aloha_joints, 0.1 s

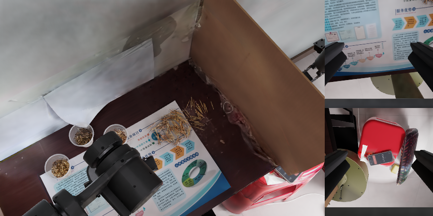R joints -50 60 86 -105 43 140 17, 398 -419 129, 0 1 -100, 0 -100 -1, 78. L joints -16 89 15 -83 -107 78 -69, 418 129 147, 3 0 -100, -14 -99 -1, 78. Camera 266 117 972, 29 -18 -94, -51 -86 0
[-0.284, 1.547, 0.270, -1.440, -1.865, 1.355, -1.211, 1.00, -0.865, 1.039, 1.507, -1.827, 0.744, 2.443, 0.301, 1.00]

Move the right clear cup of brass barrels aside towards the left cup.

[-0.311, 1.653, 0.457, -1.334, -1.962, 1.205, -1.208, 1.00, -0.865, 1.039, 1.507, -1.827, 0.744, 2.443, 0.301, 1.00]
